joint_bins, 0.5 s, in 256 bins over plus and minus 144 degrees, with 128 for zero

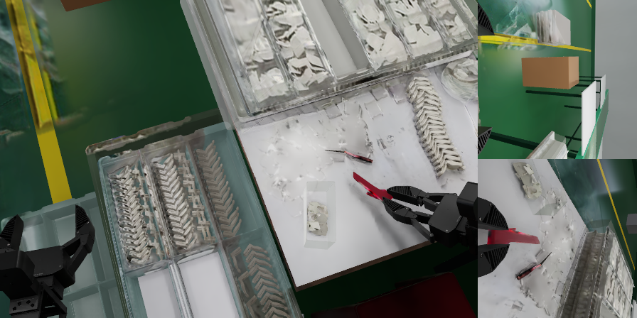R joints 31 -18 -44 -130 -9 32 68, 330 -389 54, 71 50 -50, 57 -82 1, 16. L joints 2 7 9 -157 15 77 -3, 474 223 187, 95 -15 -28, -15 -99 2, 94. Camera 136 -1 969, 38 -13 -92, -32 -95 0

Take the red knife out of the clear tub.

129 129 131 135 126 118 124 0 128 128 128 128 128 128 128 255
